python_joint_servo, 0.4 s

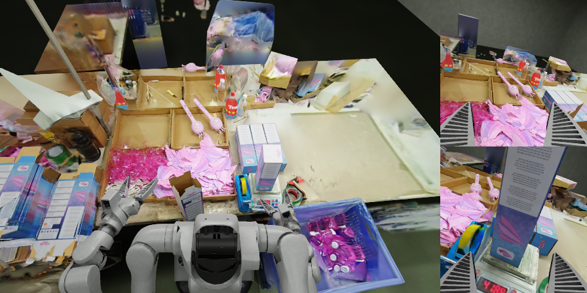R joints -163 2 33 -163 10 -2 22, 275 -288 191, 88 15 -44, 28 -92 26, 119. L joints 114 5 -126 -162 -126 78 -15, 252 310 404, 92 -21 -32, -14 -96 23, 119. Camera -173 9 1280, 56 -2 -82, 0 -100 3
right.servo_j([-2.842, 0.042, 0.574, -2.849, 0.166, -0.035, 0.378])
right.gripper.move(0.119)
left.servo_j([1.987, 0.082, -2.191, -2.832, -2.198, 1.362, -0.261])
left.gripper.move(0.119)

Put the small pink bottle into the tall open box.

right.servo_j([-2.822, 0.017, 0.813, -2.804, 0.161, 0.032, 0.562])
left.servo_j([1.944, 0.065, -2.165, -2.856, -1.935, 1.379, -0.553])
